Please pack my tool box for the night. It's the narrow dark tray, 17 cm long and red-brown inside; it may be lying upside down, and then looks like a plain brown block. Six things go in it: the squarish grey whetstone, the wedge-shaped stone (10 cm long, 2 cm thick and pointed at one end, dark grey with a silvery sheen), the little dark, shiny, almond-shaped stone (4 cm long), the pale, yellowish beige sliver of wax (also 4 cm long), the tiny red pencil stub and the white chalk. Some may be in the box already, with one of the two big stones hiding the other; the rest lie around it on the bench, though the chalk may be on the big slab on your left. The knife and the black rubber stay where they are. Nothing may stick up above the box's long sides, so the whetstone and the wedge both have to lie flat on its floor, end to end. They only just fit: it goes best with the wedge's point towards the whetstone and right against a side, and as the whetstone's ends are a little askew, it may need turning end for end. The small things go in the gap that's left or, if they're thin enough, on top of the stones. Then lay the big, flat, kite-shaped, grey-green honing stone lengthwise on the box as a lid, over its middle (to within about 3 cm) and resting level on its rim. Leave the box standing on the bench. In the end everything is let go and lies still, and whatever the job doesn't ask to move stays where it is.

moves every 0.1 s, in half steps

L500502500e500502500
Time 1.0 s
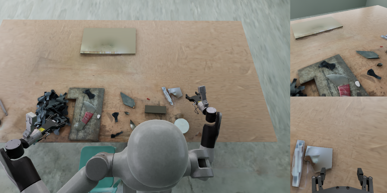C570 R595768354481560577597499524070e597753229 L376730301540559571588497453070e398696192

L500506500500498498500e502506500
L502512500501496494500e502510498
L504520500501496492500e504516498
L506526501501494488500e506524501
L508532503499492486500e508530501
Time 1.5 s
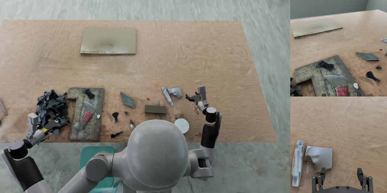C570 R595768354481560577597499524070e597753229 L377735301541556572589491456070e399700192

L510538505500492482500e508536501
L515544508502492480500e510540503
L521550512500490478500e514546505
L529554517500492476500e513550509
L540558524501494474500e515554513
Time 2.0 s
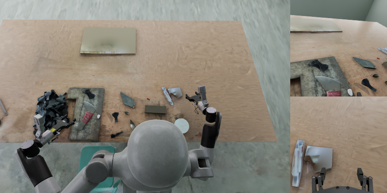C570 R595768354481560577597499524070e597753229 L384747304547547575588474461070e401711194

L549560529501494470500e516560518
L563558536501496468500e520562522
L576558544499500468500e519564530
L591554551499504466500e521566536
L607548559499506466500e524568545
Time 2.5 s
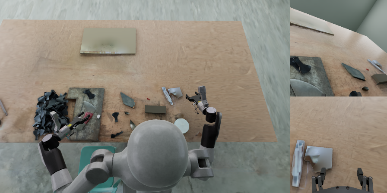C570 R595768354481560577597499524070e597753229 L404762315559533574577449461070e406726201

L620540564499508466500e525566551
L636530569501514466500e526564559
L652518571501518468500e525562569
L666504572499522470500e529558575
L678490566501528472500e530552585
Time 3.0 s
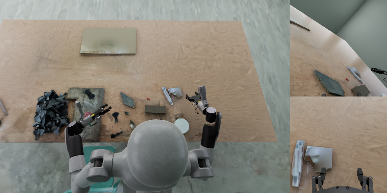C570 R595768354481560577597499524070e597753229 L443768332577515562553430452070e413741217

L687476560503532474500e529546591
L694464549502536478500e531538597
L700452535502540484500e532530602
L699444521503542488500e534520606
L697438503507544493500e534510608
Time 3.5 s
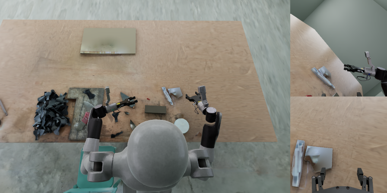C570 R595768354481560577597499524070e597753229 L494758340595501532522425438070e421749242

L692440485508546499500e534500610
L682442467510548505500e536490610
L670450450511548511500e536480610
L653462438514546517500e534470606
L636476427516546524500e534460602
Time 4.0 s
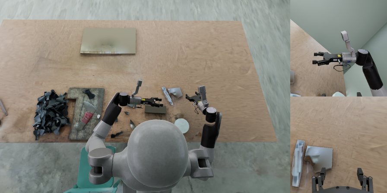C570 R595768354481560577597499524070e597753229 L534747330600507494501431428070e428746267

L616492423517544528500e535452600
L594508423519542532500e533444592
L571524427523538536500e532438585
L549538434525534537500e531432577
L527552446526532539500e529428571
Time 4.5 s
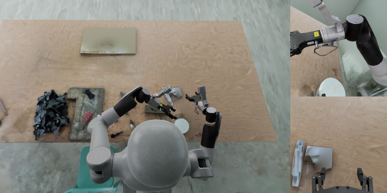C570 R595768354481560577597499524070e597753229 L557752308582543462491445417070e437730291

L508562463528528543500e532424565
L490566479530524545500e531420557
L472568495530520545500e527420549
L459566510530518543500e526422541
L447560525530514541500e525422535
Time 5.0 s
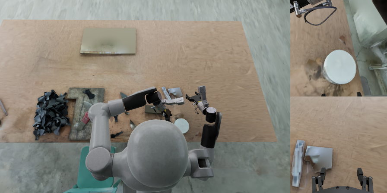C570 R595768354481560577597499524070e597753229 L551769305550579465491464407070e445711304

L440554540530510541500e523424528
L433546550528508539500e522428522
L432536556527508537500e521434516
L430528560527504533500e519438512
L434518560525502529500e515442508
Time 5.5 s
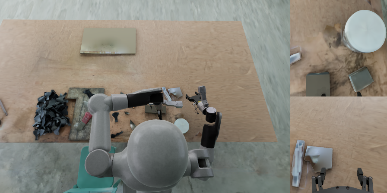C570 R595768354481560577597499524070e597753229 L534779317520597484494485401070e449694308

L436510556521504528500e516450506
L447504549520504524500e516458504
L453502548518500520500e510464501
L460498538513498515500e508470501
L473496530509500511500e506478501
